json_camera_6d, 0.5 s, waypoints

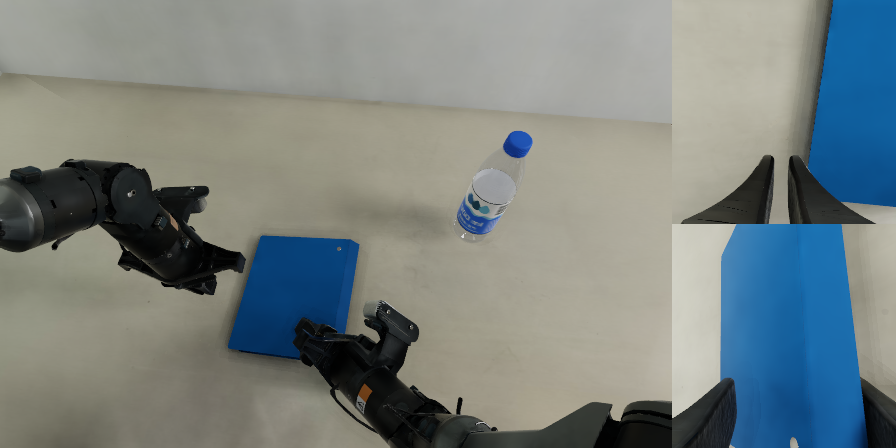R -23 156 585, -51 -26 82, 64 52 57, 56. L -182 84 585, 18 54 82, 98 -1 -22, 7. Camera 622, 0 -50 -86
{"right": {"position": [-0.023, 0.156, 0.585], "rotation": [0.569, -0.816, 0.101, 0.642, 0.517, 0.567], "gripper": 0.056}, "left": {"position": [-0.182, 0.084, 0.585], "rotation": [0.112, -0.841, 0.530, 0.976, -0.006, -0.216], "gripper": 0.007}}

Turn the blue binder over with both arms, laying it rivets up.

{"right": {"position": [-0.001, 0.155, 0.587], "rotation": [0.497, -0.868, 0.021, 0.738, 0.435, 0.515], "gripper": 0.060}, "left": {"position": [-0.184, 0.083, 0.588], "rotation": [0.098, -0.852, 0.514, 0.950, -0.074, -0.305], "gripper": 0.000}}
